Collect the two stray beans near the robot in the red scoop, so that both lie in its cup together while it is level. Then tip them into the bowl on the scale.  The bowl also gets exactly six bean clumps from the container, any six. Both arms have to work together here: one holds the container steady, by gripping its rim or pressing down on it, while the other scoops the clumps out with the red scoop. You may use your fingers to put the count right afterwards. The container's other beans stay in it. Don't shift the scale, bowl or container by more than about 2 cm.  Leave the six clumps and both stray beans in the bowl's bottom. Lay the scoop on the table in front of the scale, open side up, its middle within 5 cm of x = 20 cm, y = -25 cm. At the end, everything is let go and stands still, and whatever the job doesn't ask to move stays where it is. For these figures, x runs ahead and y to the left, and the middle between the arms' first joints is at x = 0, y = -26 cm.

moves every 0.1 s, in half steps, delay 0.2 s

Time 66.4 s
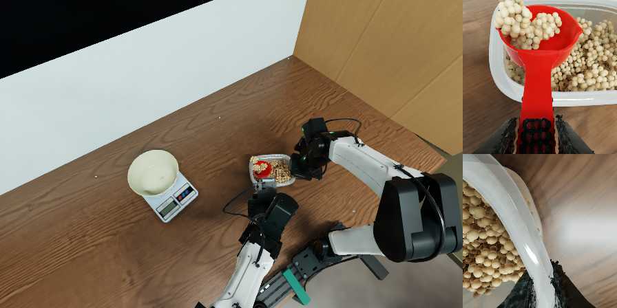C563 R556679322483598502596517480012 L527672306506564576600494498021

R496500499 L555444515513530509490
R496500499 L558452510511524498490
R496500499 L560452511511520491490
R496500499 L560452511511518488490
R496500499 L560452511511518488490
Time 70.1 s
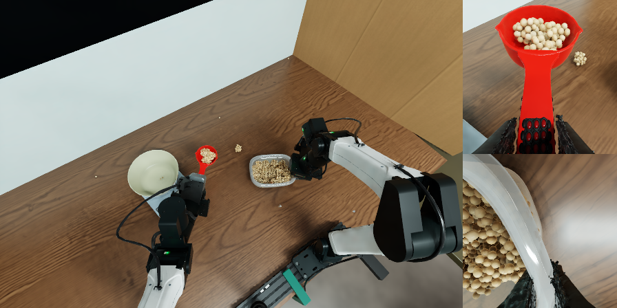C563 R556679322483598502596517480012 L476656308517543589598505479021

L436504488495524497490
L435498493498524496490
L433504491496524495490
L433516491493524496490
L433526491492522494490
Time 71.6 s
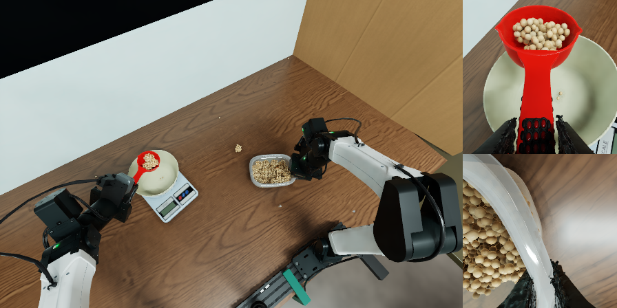C563 R556679322483598502596517480012 L429651304521557579588524460021

L484528494478502550490
L494512498480504552490
L497502498480502554490
L495492497482502555490
L495490497484502557490
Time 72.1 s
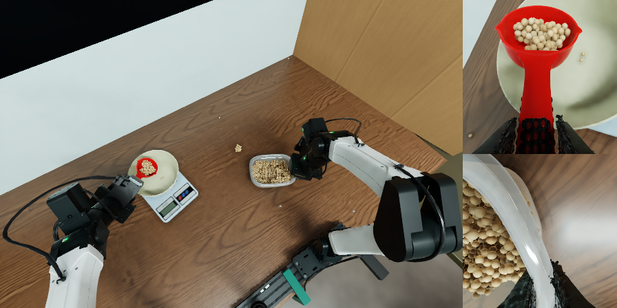C563 R556679322483598502596517480012 L426656304502569572576546454021

L494494494482500555490
L494498494480500554490
L497502493480498554490
L498504492480498554490
L498504492479498556490
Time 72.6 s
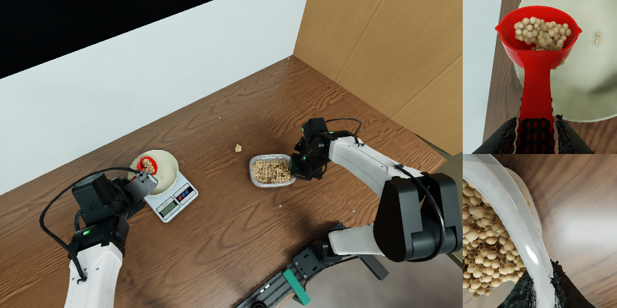C563 R556679322483598502596517480012 L429652305480571567554566447021

L501510488479498556490
L500516486479496556490
L502524482477496557490
L502528479475494555490
L503530481474494557490
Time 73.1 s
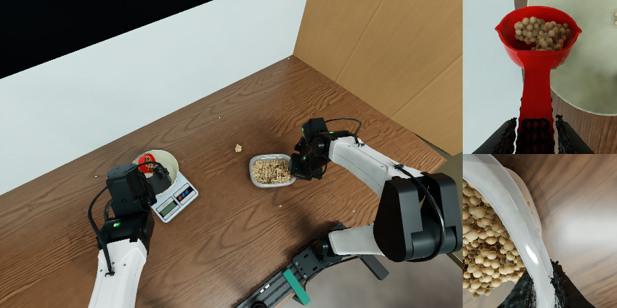C563 R556679322483598502596517480012 L433649308458564565527577442021

L503536481472494556490
L502544479470494555490
L497554479469494549490
L496562478469492542490
L496564478469492539490
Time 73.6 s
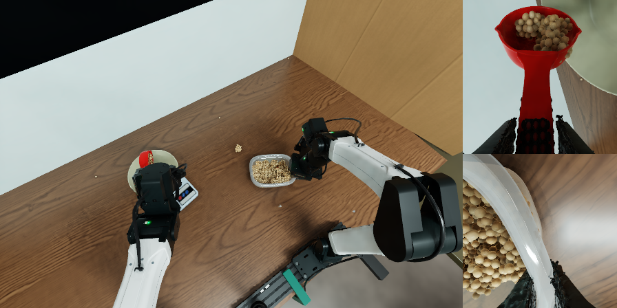C563 R556679322483598502596517480012 L437645310439548563500580439021

L499564480470494538490
L502564479469494535490
L500564478470494530490
L495562479472494520490
L492560480477494513490
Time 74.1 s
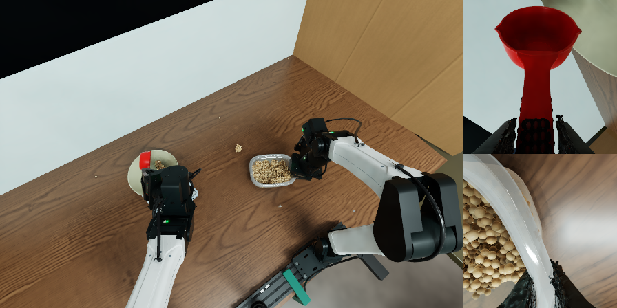C563 R556679322483598502596517480012 L439646310429537560483574435021

L491558482480496508490
L492558483481496504490
L494560484481498504490
L494558484482496502490
L496552485483498503490
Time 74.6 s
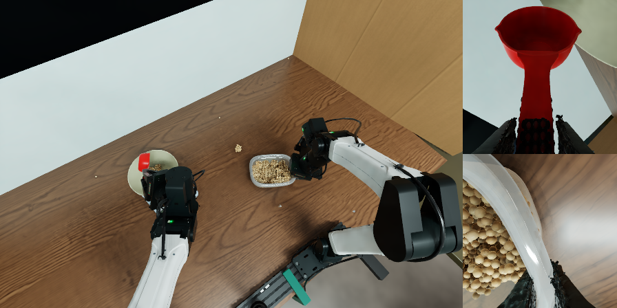C563 R556679322483598502596517480012 L439646309426534559479571433021

L497530491490498501490
L496510495
L498502499
hold
hold
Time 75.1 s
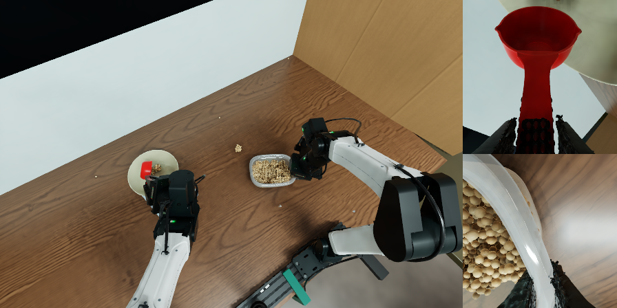C563 R556679322483598502596517480012 L439653307426538555479565427021

L497480501498506499490
L496458502495512497490
L512432508496518495490
L525396517503522492490
L543380526511522491490
L557388526511524491490
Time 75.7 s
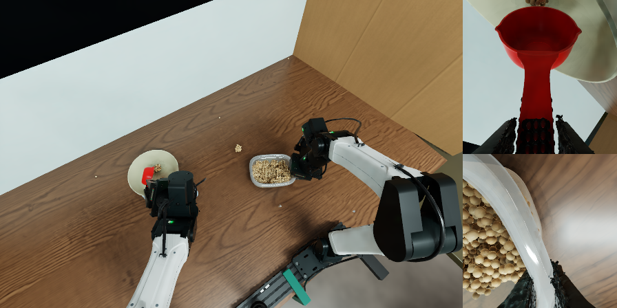C563 R556679322483598502596517480012 L439654305428545553476556421021

L571410526509524489490
L581426526507526490490
L583432524508524488490
L584434522508524488490
L582440521509522487490
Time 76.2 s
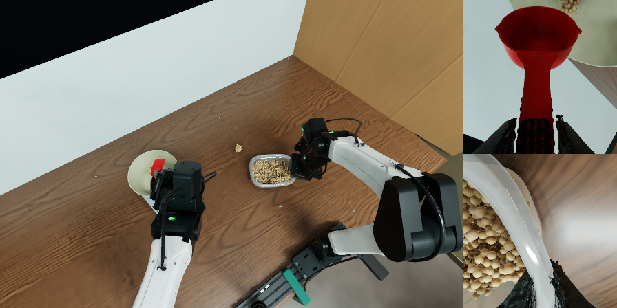C563 R556679322483598502596517480012 L451642308438551560467553422021

L585444521507522486490
L585452521507520486490
L585460524506520484490
L585472524503520485490
L585484524500520486490
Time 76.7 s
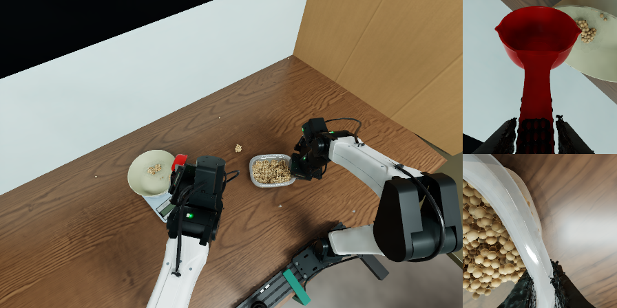C563 R556679322483598502596517480012 L465637310448555565460552425021

L585490524500522486490
L588490523500522486490
L588492523498522484490
L588492523498520484490
L588494523498520484490
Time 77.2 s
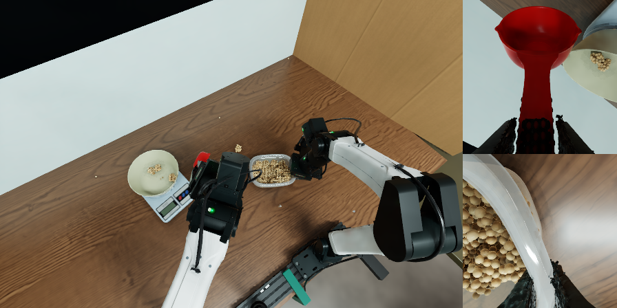C563 R556679322483598502596517480012 L480637312459560569452550428021

L589496521498520484490
L589498521497522483490
L589500521496522485490
L589502521496522485490
L592502521496522485490
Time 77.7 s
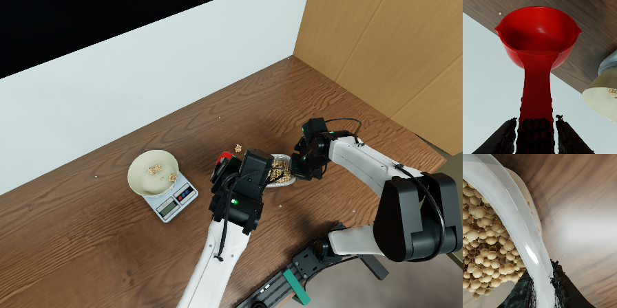C563 R556679322483598502596517480012 L495640315470565570446548431021

L593504519496522485490
L593506519496522485490
L586508519496520485490
L577506515494520487490
L566504513496518488490
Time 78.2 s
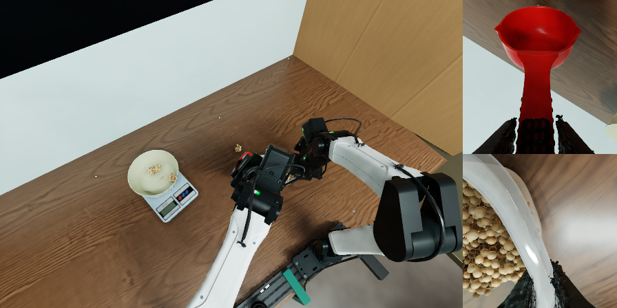C563 R556679322483598502596517480012 L511644318481570569440547436021

L548494511498512489490
L544492510499512490490
L542492509499510490490
L542494509499512490490
L542496506499512490490
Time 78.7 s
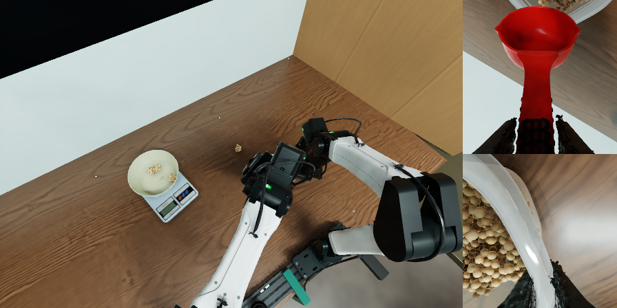C563 R556679322483598502596517480012 L518647320488573567437547438021

L539496507498510492490
L538494508500510493490
L538492508500510493490
L534492506501510491490
L528488505501508491490
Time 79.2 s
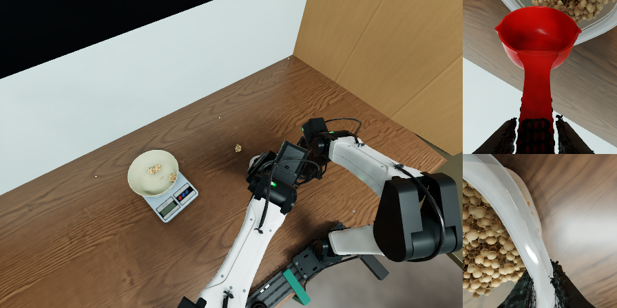C563 R556679322483598502596517480012 L522649321491574566436547439021

L524488504502508494490
L524486504502508494490
L521486505502506494490
L521486505502506494490
L522486503502506494490
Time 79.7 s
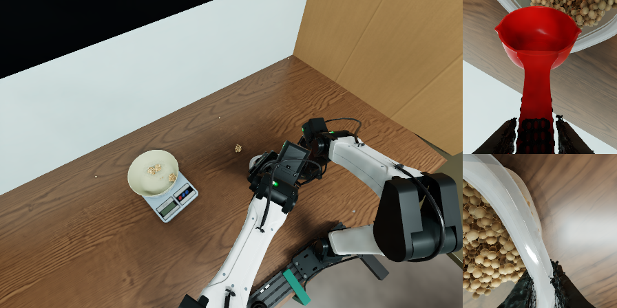C563 R556679322483598502596517480012 L523650321492575566436547439021

L518490502502506494490
L512494501
L504498501
L502496501
L501496503
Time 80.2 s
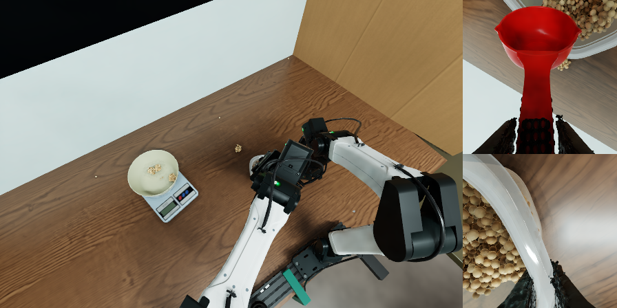C563 R556679322483598502596517480012 L526648321496575566435549441021

L499496502
L499496502
L499496502
hold
hold
L501514498503500502490
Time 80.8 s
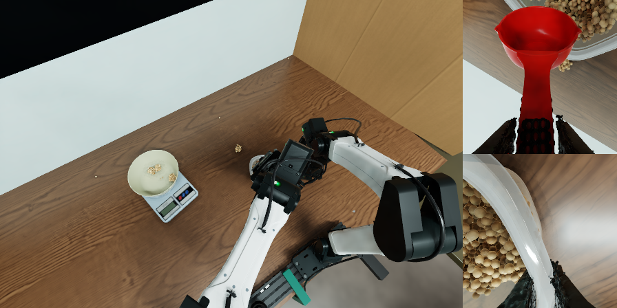C563 R556679322483598502596517480012 L526648322497575567435549442021

L504530498504498505490
L501552488502498508490
L499560483501498510490
L493558486497498508490
L489552488496498507490
L491544489495498504490
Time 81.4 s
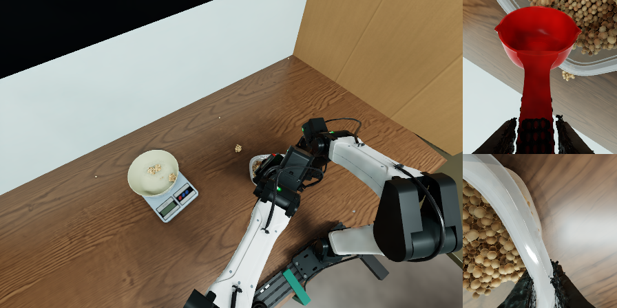C563 R556679322483598502596517480012 L529654322498572569435552444021

L492548487492498504490
L499542480493502503490
L508538474493504503490
L506534473492504504490
L511520476493504500490
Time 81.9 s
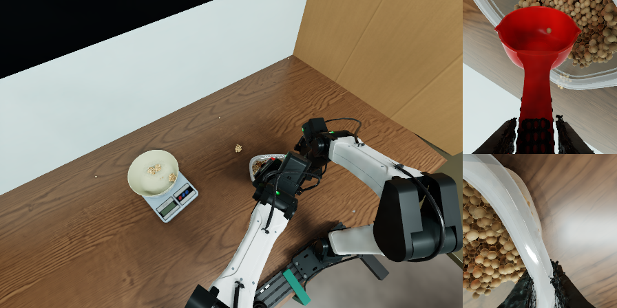C563 R556679322483598502596517480012 L529659321498572569435551444021

L510512478492504497490
L510512478492504497490
L512512475491506496490
L517512471489506495490
L522512467487508494490
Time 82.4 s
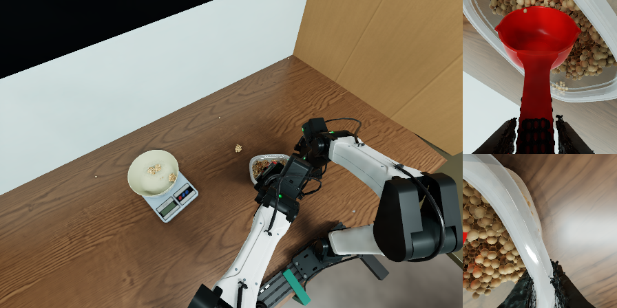C563 R556679322483598502596517480012 L531661320498573568434550445021

L524512468486508493490
L524508471488508492490
L525506473491508492490
L525506473491508492490
L525506473491508492490
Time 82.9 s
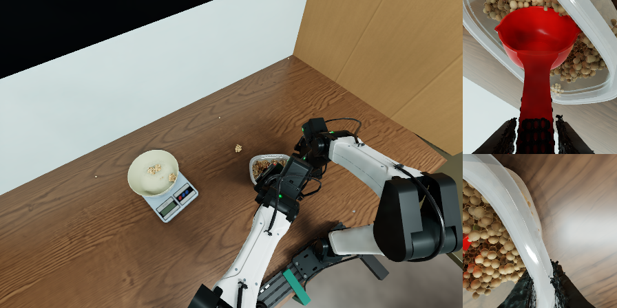C563 R556679322483598502596517480012 L530662319498575567433549444021

L525506473491508492490
L523506477491508492490
L514506483493504496490
L492504494
L484504502
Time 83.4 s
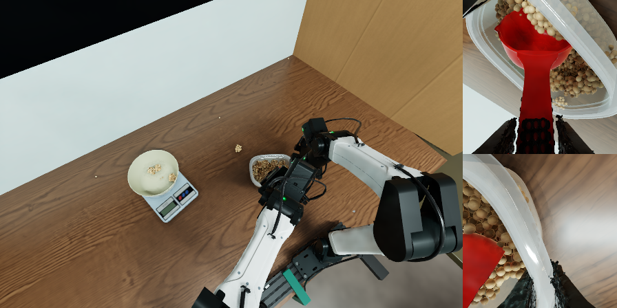C563 R556679322483598502596517480012 L535662316505577564433550445021

L484504502
L484502502
L486502503
L486502503
L488500504
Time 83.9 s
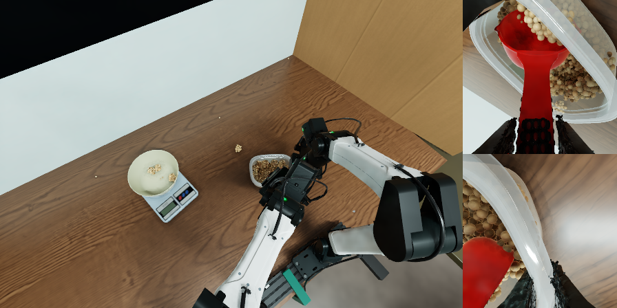C563 R556679322483598502596517480012 L536662315505577563433550445021

L492500502
L492500502
L493500503
L494500501
L494500501
L494500501
L496500502
L496500502
L496500502
L496500502
L496502502
L489506509492498487490
L482510517481498475490
L478514522471498464490
L486516524467498456490
L504518527466500451490
L518522524465502448490
L522526522465502445490
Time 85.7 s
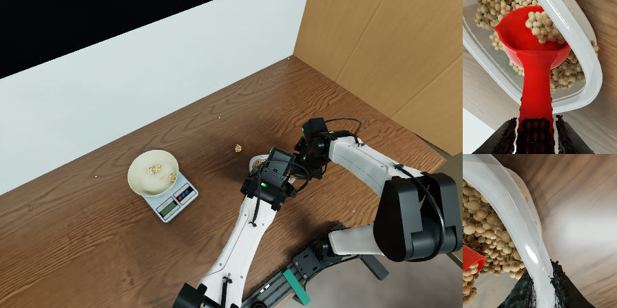C563 R556679322483598502596517480012 L526663317512585552443549434021

L524528521465502445490
L527528521463502444490
L527530518463502444490
L528526516463500444490
L524522514465498445490
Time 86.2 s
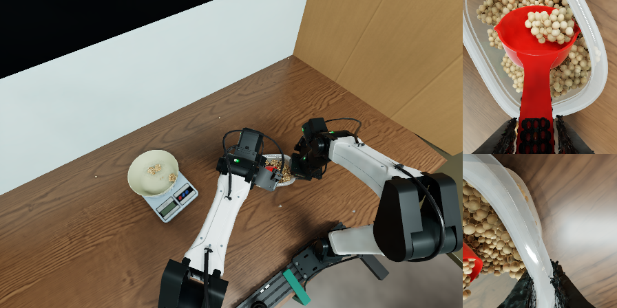C563 R556679322483598502596517480012 L521666322533588534460546421021

L525512512467492444490
L522504510470488444490
L520494509470486444490
L518484509471484442490
L518474509470482444490
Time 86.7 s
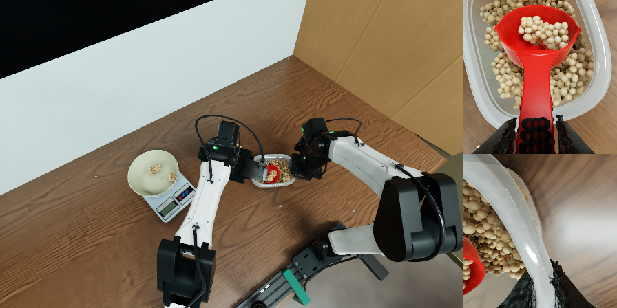C563 R556679322483598502596517480012 L519670324554582519478535409021

L519470508470480444490
L521468505468480447490
L521468502465480448490
L519472496462480448490
L516474494462478448490
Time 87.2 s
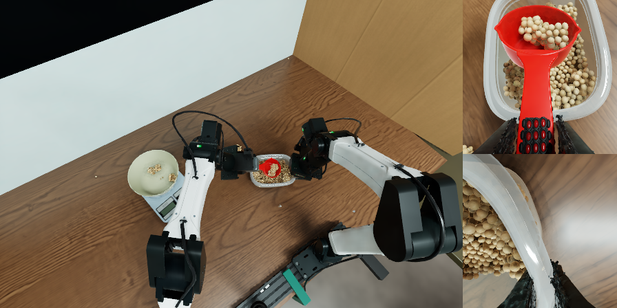C563 R556679322483598502596517480012 L516667325571568515501521402021

L518476495472486459490
L519466496484494470490
L522454503498500477490
L522460503504502483490
L519462503506504484490
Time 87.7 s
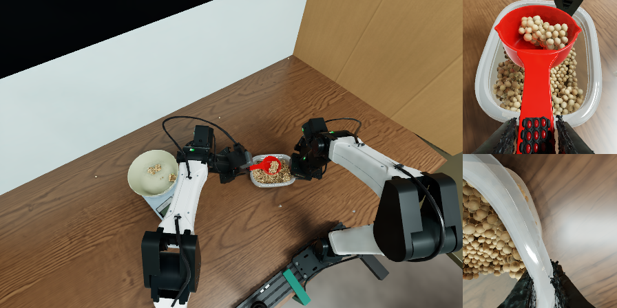C563 R556679322483598502596517480012 L516668323581558513517499401021

L519462503507504486490
L517462504508504488490
L513468502507504493490
L508476503506502494490
L504482505507502497490
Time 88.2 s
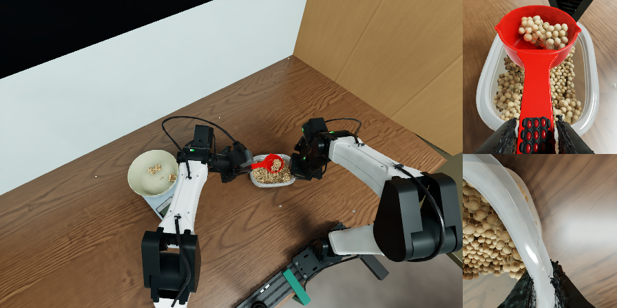C563 R556679322483598502596517480012 L517665324584553513516498401021

L501490503
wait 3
L482500502502500497490
L466502501502500489490
L445502497503500485490
L424506495502500482490
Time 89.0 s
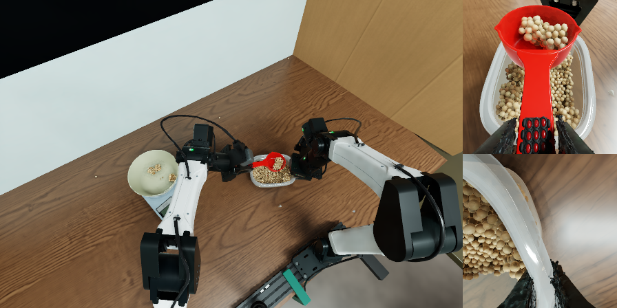C563 R556679322483598502596517480012 L518663324585550513516499401021

L418508486499496487490
L421510478498494492490
L425510471496490495490
L426502470497488498490
L422498472497486498490
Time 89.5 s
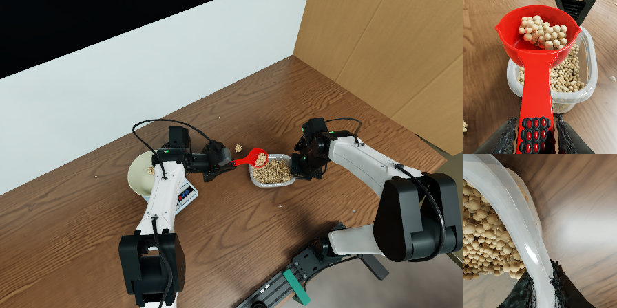C563 R556679322483598502596517480012 L502661324588543519521501402021

L422500476497486501490
L422506476496486499490
L424512473493484500490
L424514470493484500490
L425512469491484499490
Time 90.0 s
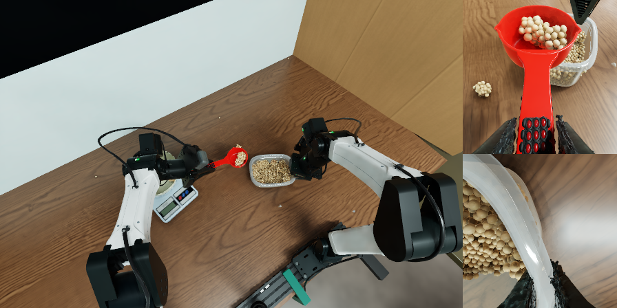C563 R556679322483598502596517480012 L485658321585543529531502405021

L425512471493484500490
L425512471493486500490
L425514471491486499490
L424514473493484500490
L425512476494484501490
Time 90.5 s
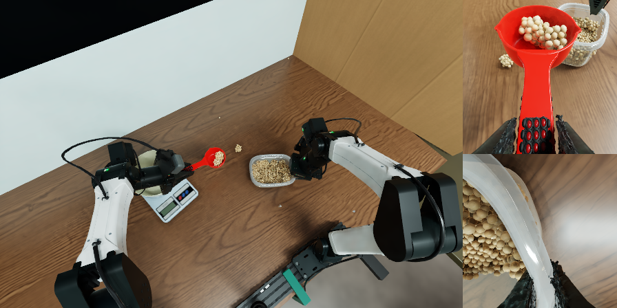C563 R556679322483598502596517480012 L469656317581544539543500410021

L427512473494484501490
L430516472493484500490
L428518471491484499490
L428522471491484499490
L427522475493484500490
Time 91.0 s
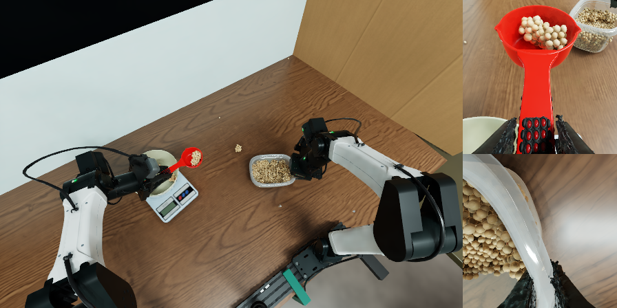C563 R556679322483598502596517480012 L453654315575544549554501416021

L426522477492484502490
L426522477492484502490
L420514483492490516490
L415510486489494531490
L411518496490498547490
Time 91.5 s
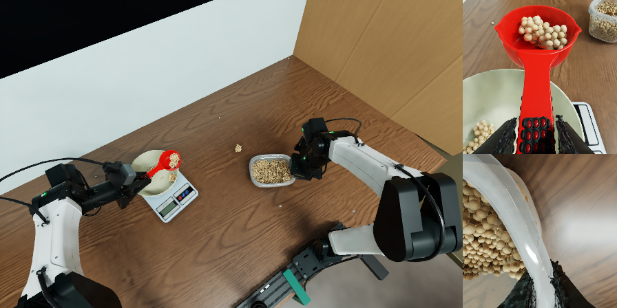C563 R556679322483598502596517480012 L437653310569545556564499423021

L410542495485500550490
L419572491478500550490
L427590490477500552490
L455580489477498552490
L475560490479498553490
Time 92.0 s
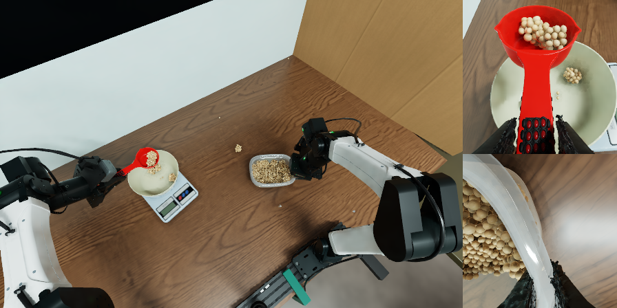C563 R556679322483598502596517480012 L423646310551563558563518425021

L496540485479496553490
L511512491482498555490
L512504489484498557490
L509512487482496555490
L506524484480494554490
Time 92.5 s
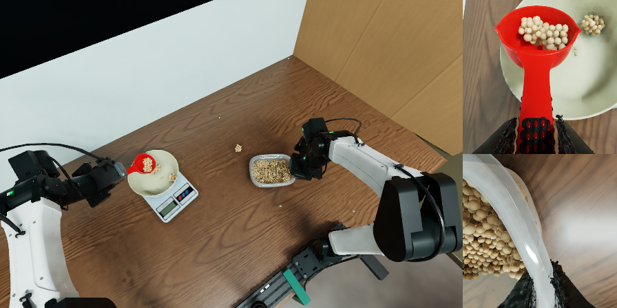C563 R556679322483598502596517480011 L420649310526579555554535424021

L506528484480492554490
L506528484480492554490
L504526483481490557490
L504524483483490558490
L504526483482490560490
